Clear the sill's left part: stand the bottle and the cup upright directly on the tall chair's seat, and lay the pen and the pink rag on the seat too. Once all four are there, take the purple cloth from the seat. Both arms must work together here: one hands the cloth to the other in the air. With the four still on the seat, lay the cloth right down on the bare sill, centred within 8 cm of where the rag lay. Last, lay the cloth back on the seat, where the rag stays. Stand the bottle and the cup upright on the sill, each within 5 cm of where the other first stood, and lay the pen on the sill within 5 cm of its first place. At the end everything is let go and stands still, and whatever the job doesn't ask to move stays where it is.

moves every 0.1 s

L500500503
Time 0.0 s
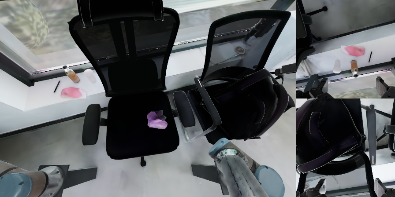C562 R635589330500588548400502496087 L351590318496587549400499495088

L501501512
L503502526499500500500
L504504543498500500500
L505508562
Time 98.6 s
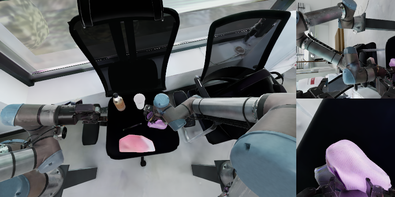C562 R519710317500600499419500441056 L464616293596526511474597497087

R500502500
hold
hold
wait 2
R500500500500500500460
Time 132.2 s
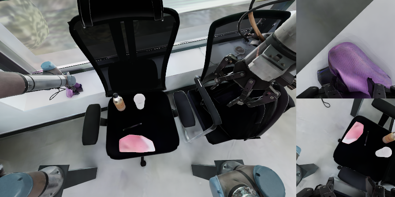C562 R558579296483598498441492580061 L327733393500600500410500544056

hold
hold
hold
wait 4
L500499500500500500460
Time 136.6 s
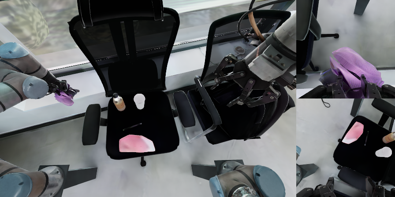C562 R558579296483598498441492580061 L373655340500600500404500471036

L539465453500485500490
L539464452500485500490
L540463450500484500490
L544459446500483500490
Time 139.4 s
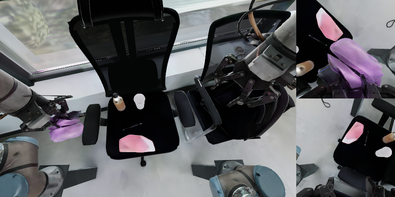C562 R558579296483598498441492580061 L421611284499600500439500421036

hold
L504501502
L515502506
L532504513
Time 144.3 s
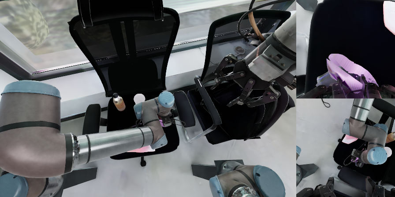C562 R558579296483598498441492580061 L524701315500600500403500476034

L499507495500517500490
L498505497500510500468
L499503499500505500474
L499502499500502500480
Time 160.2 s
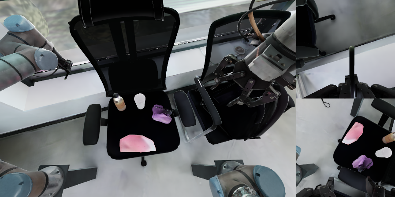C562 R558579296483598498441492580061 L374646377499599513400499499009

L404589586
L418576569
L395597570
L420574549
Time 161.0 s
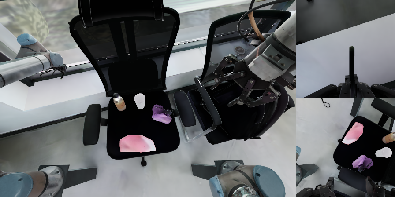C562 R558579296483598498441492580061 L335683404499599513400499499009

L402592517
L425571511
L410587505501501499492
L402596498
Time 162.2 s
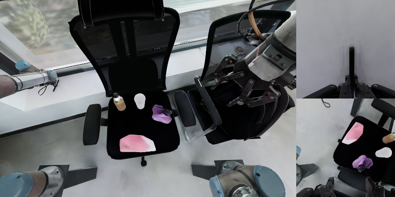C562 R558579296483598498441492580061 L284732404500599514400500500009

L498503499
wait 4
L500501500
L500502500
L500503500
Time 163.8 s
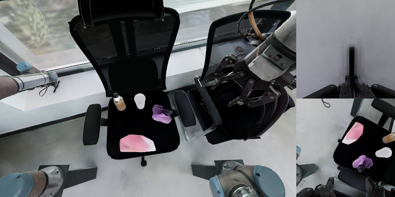C562 R558579296483598498441492580061 L284735404500599514400500500009

hold
hold
hold
hold
L500499501501500501518
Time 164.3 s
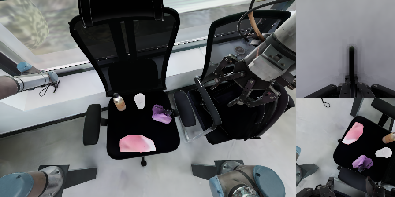C562 R558579296483598498441492580061 L284735404500599514400500500009

L500499501501500501518
L500499500501500500518
L500500499500500500518
L505485497500500500509
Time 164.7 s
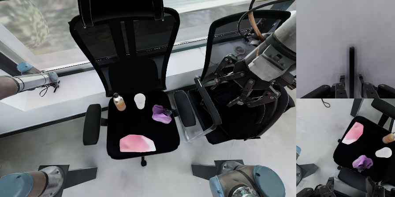C562 R558579296483598498441492580061 L284735404500599514400500500027

L509471496
L526458488501499500540
L542450480501498500540
L556447472502497500540
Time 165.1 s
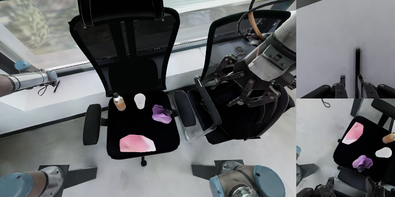C562 R558579296483598498441492580061 L289727402500599515400500500032

L566446468503497500540
L553459474502498500540
L555459472502498500533
L558458471502498500521
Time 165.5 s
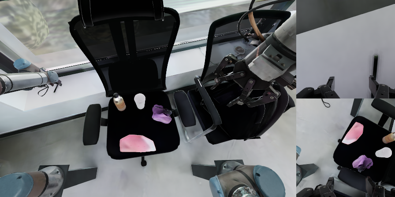C562 R558579296483598498441492580061 L303716395499599517400500498071

L564454468503498500522
L570450466503497501512
L554461473502498501500
L556461472502498500500
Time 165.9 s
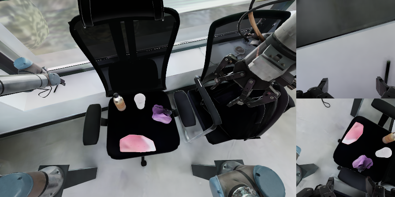C562 R558579296483598498441492580061 L318705388499598519400499496087

L558459471502498500500
L564455468503498500500
L569451465503497500500
L554462473502498500500
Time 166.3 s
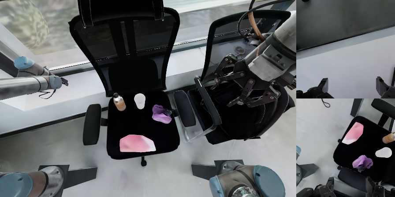C562 R558579296483598498441492580061 L333695381498598521400500494087

L556461472502498500500
L558460471502498500500
L564455467502497500500
L569451465502497500500
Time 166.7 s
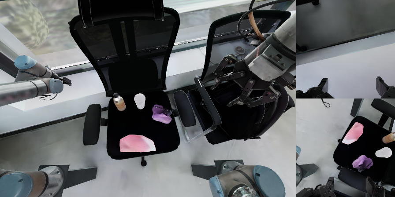C562 R558579296483598498441492580061 L347685374498597523400500492087

L554462472502498500500
L555461471502498501500
L558460470502498501500
L564456468502498501500
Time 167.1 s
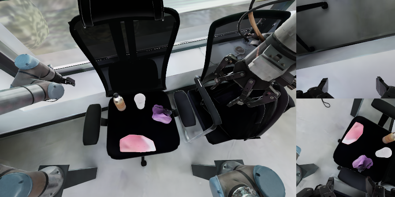C562 R558579296483598498441492580061 L362675367497597524401499490087

L569452465503497500500
L554462472
L555461471502498500500
L557460470502498500500
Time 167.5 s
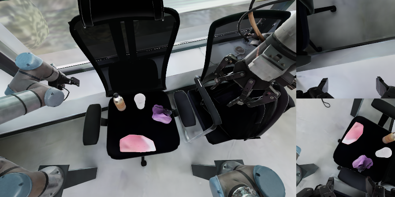C562 R558579296483598498441492580061 L375665361496596526401500488087

L564455468502498500500
L569452465502497500500
L554462472
L556461471502498501500
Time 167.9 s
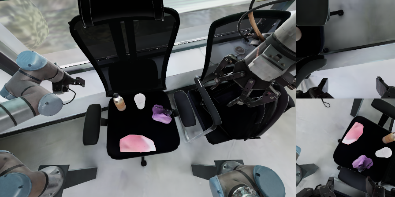C562 R558579296483598498441492580061 L392654352496596528401500486087

L558458471502498501500
L564454469503498501500
L570450466503497500500
L554460473502498500500
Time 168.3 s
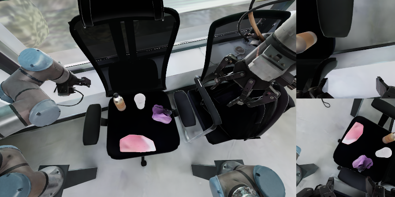C562 R558579296483598498441492580061 L406644345494595530401499484087

L556459472502498500500
L558458471502498500500
L564454468503498500500
L569451466503497500500
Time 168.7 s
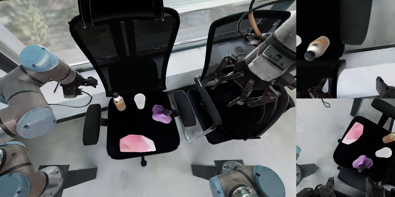C562 R558579296483598498441492580061 L421634338494595531402500482087

L554461473502498500500
L548465476
L543468478502498500500
L532476484
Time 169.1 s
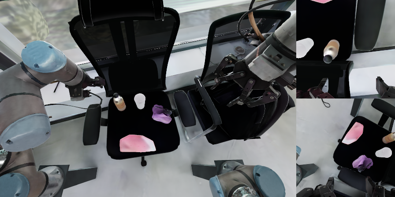C562 R558579296483598498441492580061 L432626333493594533402500481087

L522483489
L513490494
L506495497
L503497499
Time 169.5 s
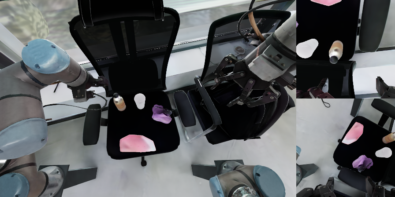C562 R558579296483598498441492580061 L438622330493594534402500480087

hold
L498501501
L497502501
L497502501
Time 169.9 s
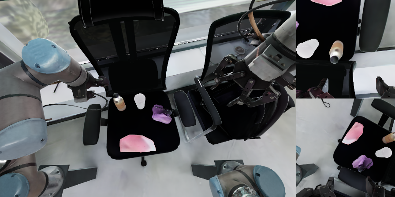C562 R558579296483598498441492580061 L438621330493594534402500479087

L497502501
L498502501
hold
hold
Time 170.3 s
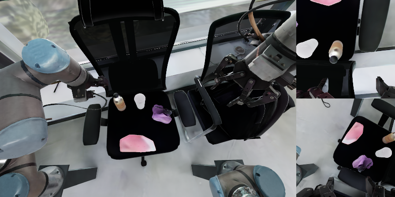C562 R558579296483598498441492580061 L438622330493594534402500480087

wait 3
L507504502
L525516510
L550536521
L577560532
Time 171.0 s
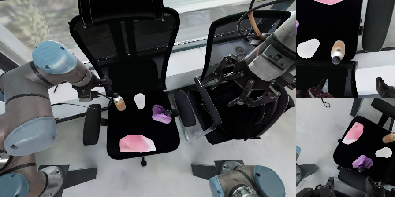C562 R558579296483598498441492580061 L440624331493594534402500480087

L598586539
L582574532
L587592532
L587604529
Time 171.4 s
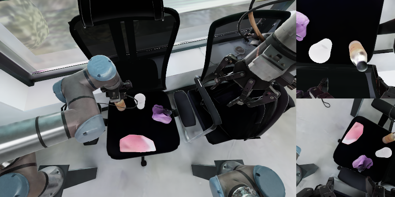C562 R558579296483598498441492580061 L464645341493594534402500480087

L568586522
L567594519
L557590515
L547578511
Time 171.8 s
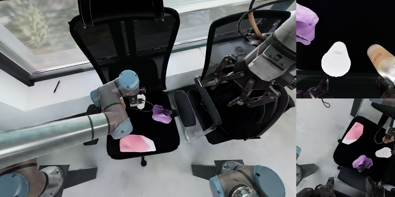C562 R558579296483598498441492580061 L478664345493594534402500480087

L533556507
L520535504
L511519502
L506509501
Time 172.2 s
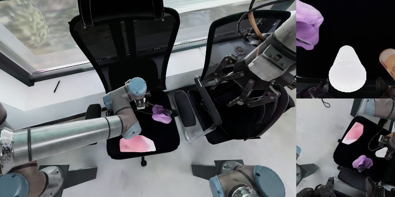C562 R558579296483598498441492580061 L486678347493594534402500480087

L503505501
L502502500
hold
hold
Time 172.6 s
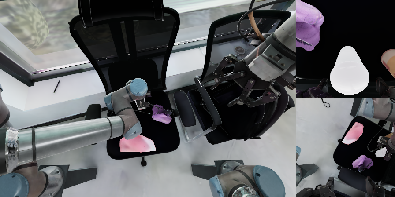C562 R558579296483598498441492580061 L487679347493594534402500480087

hold
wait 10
L500504501
L501507501
L502510501
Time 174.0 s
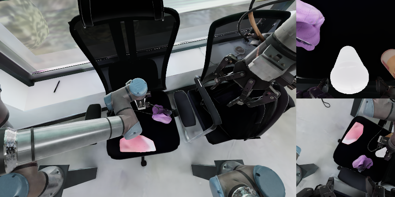C562 R558579296483598498441492580061 L487679347493594534402500480087

L502512501
L502512501
L502511501
L501511501
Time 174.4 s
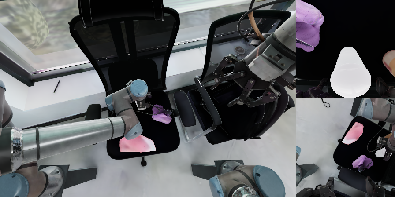C562 R558579296483598498441492580061 L487681347493594534402500480087

L501510501
L501509500
L501508500
L501507500
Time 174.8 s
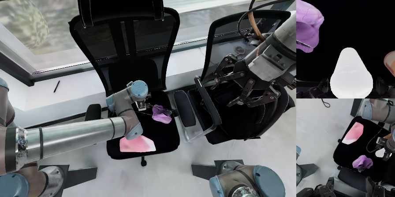C562 R558579296483598498441492580061 L487683347493594534402500480087

L501507500
L501506500
L501506500
L500506500
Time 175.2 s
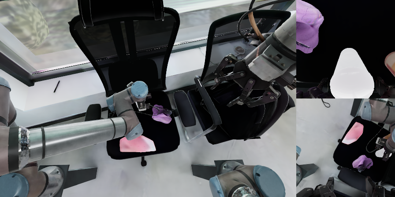C562 R558579296483598498441492580061 L487684348493594534402500480087

L500506500
L500506500
L500506500
L500506500
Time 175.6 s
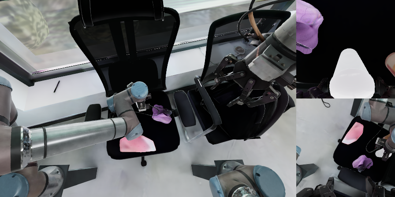C562 R558579296483598498441492580061 L487685348493594534402500480087

L500506500
L500506500
L501506500
L501505500
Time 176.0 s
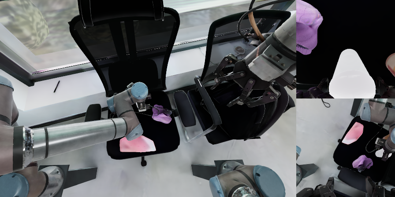C562 R558579296483598498441492580061 L487686348493594534402500480087

L501503500500500500460
L500502500500500500460
L500502500500500500460
hold
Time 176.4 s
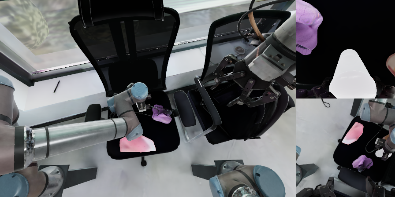C562 R558579296483598498441492580061 L487687348493594534402500480080

L500501500500500500460
L500501500500500500460
L500500500500500500460
hold
L500486500
L500472500
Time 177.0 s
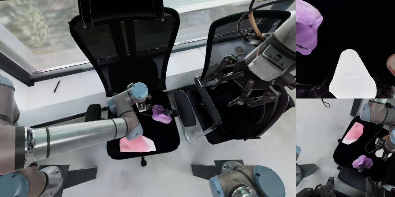C562 R558579296483598498441492580061 L487687347493594534402500480080

L500448500
L501427501
L501413500500501500490
L501428500
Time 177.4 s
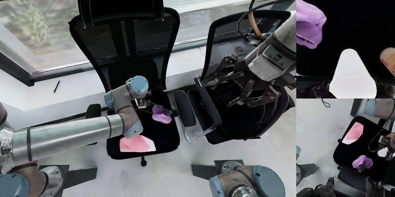C562 R558579296483598498441492580061 L487673348493594534402500480080

L500424500
L496421499
L491413499
L491429499
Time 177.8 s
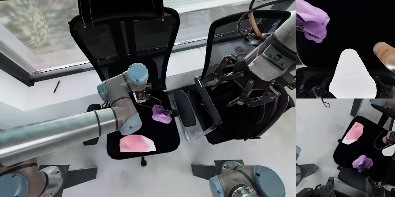C562 R558579296483598498441492580061 L487655347493594533402499480080

L479429497500501499490
L468429496
L451431493500502499490
L438432491
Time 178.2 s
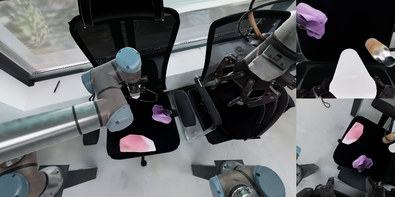C562 R558579296483598498441492580061 L482641347493594533402500481080

L448449492
L441454491
L437455490
L429452489500501500490
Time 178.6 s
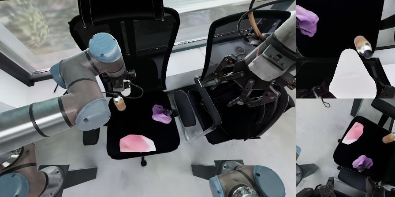C562 R558579296483598498441492580061 L466626344494594533402500482080

L422449488
L438460490
L436459490500502500490
L434458489
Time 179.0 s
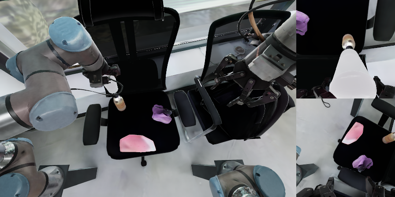C562 R558579296483598498441492580061 L452617342494594534401500483080

L427454488
L422450487
L438461490
L437460489501501500490
